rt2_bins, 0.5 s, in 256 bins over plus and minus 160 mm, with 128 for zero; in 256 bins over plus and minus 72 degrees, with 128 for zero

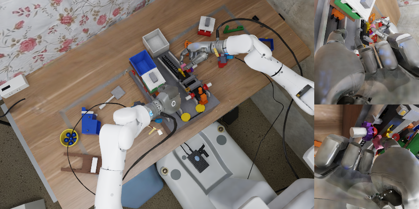R 563 -81 147, -23 71 -66, -83 21 52, 8, tips -55 -153 232, -55 -169 233, -29 -143 139, -8 -143 134, 11 -149 126. L 477 90 241, 61 -14 -78, -10 -99 10, 21, tips -62 151 219, -61 181 220, -33 153 124, -12 156 120, 8 161 112. Camera 275 271 1205, 20 -14 -97, -58 -81 0

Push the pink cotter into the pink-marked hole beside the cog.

0 129 128 129 128 127 128 197 126 131 129 128 127 128 128 128 128 128 128 128 128 128 128 128 128 128 128 128 128 193 128 128 128 128 128 128 128 128 128 128 128 128 128 128 128
